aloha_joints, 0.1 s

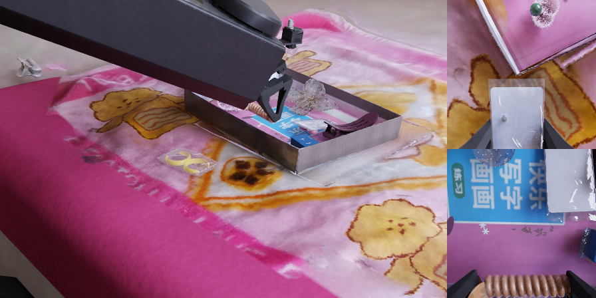R joints -61 1 79 -61 -71 -57 60, 558 25 64, 31 3 -95, 3 -100 -2, 68. L joints 50 -46 -68 98 63 23 -63, 483 222 95, 37 -14 -92, -42 -91 -3, 37. Camera -71 -758 491, 51 73 -45, 82 -58 0
[0.877, -0.804, -1.189, 1.708, 1.092, 0.401, -1.097, 0.37, -1.070, 0.012, 1.385, -1.064, -1.241, -0.994, 1.044, 0.68]

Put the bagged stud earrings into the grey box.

[0.925, -0.753, -1.192, 1.600, 1.074, 0.299, -1.066, 0.32, -1.059, 0.002, 1.373, -1.020, -1.248, -0.965, 1.024, 0.62]
